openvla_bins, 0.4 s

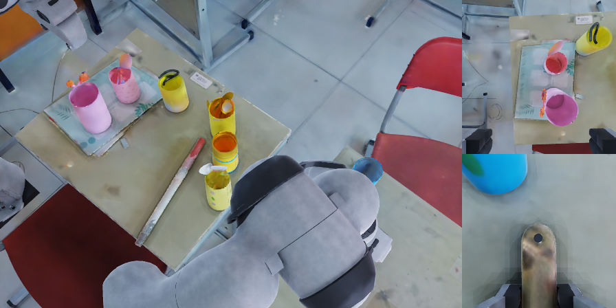R 292 195 1173, 17 23 96, 79 55 -27, 25. L -392 -271 1065, 1 44 90, 76 58 -29, 78. Camera 1149, 0 -44 -90

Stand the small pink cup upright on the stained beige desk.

126 123 105 128 128 128 133 157 140 175 136 130 118 255
